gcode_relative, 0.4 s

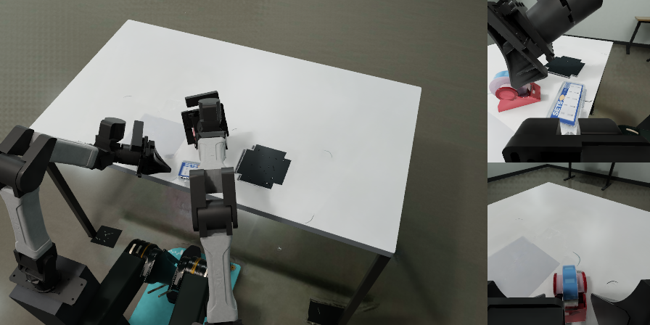R 551 36 80, 69 52 -51, 60 -80 0, 74. L 404 99 40, 39 -85 -35, -91 -42 1, 1. Camera -210 -371 1049, 57 21 -80, 34 -94 0

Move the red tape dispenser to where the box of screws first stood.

T1 G91 G1 X10.3 Y4.1 Z-1.0 A0.2 B-0.4 C0.9 S73.9
T2 G91 G1 X0.0 Y0.0 Z0.0 A0.0 B0.0 C0.0 S2.0
